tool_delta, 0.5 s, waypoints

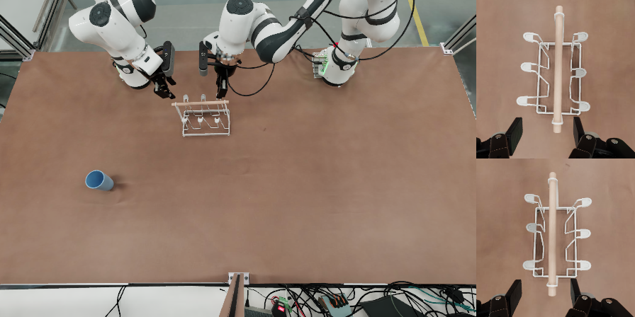R -276 784 583, 29 96 2, 4 1 -100, 62. L -91 780 577, -26 97 -4, -5 3 100, 62. Camera 1057, -2 94 35, 100 2 0

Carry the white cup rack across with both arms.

R493503486499495501501 L491507488496500500499
